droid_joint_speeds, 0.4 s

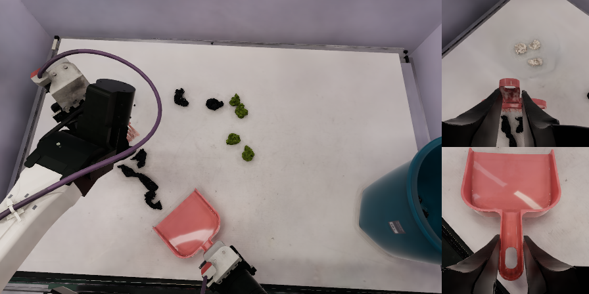R joints 80 75 30 8 29 18, 129 7 84, 60 60 -52, 72 -70 3, 25. L joints -21 90 75 -35 -53 -43, 399 289 221, 64 62 -45, 70 -72 0, 21. Camera 147 2 763, 34 1 -94, 4 -100 1

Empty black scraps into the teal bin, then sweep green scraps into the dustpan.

[-0.02, 0.14, 0.01, 0.07, -0.03, 0.03, 1.00, 0.00, 0.00, 0.00, 0.00, 0.00, 0.00, 1.00]
